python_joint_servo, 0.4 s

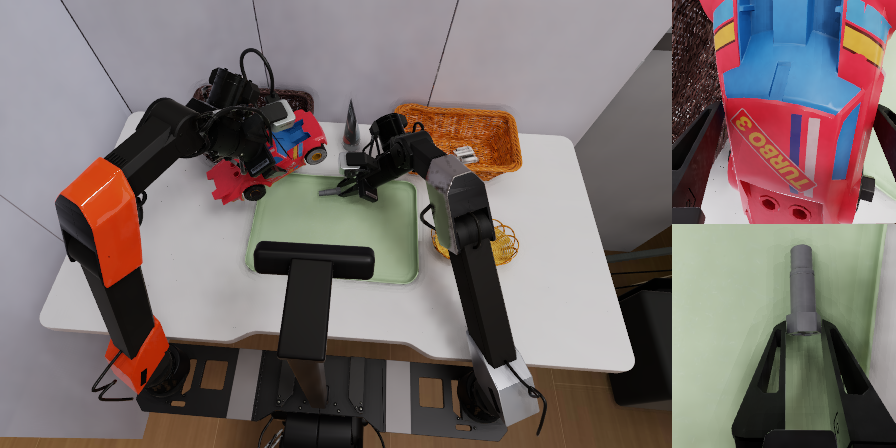R joints 25 142 -120 43 41 -69, 421 -12 20, -2 72 -69, 98 16 14, 20. L joints -29 107 -109 52 0 33, 379 127 201, 52 -31 -80, -79 -54 -30, 90. Camera -109 -34 799, 49 3 -87, 8 -100 1
right.servo_j([0.436, 2.484, -2.092, 0.754, 0.712, -1.205])
right.gripper.move(0.020)
left.servo_j([-0.513, 1.860, -1.904, 0.899, 0.000, 0.572])
left.gripper.move(0.090)

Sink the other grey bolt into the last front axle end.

right.servo_j([0.429, 2.483, -2.220, 0.899, 0.713, -1.218])
right.gripper.move(0.006)
left.gripper.move(0.050)
